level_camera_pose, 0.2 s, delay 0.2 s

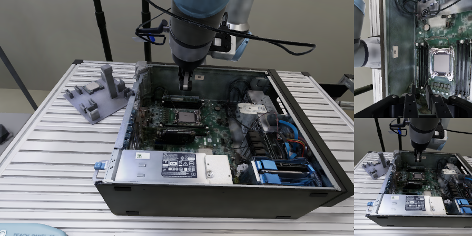R 36 281 430, 0 85 53, -3 53 -85, 20. Camera 476, 4 71 70, 100 -6 0
R509570358500585553497553415020

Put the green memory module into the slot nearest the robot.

R509569357500585553497553415020
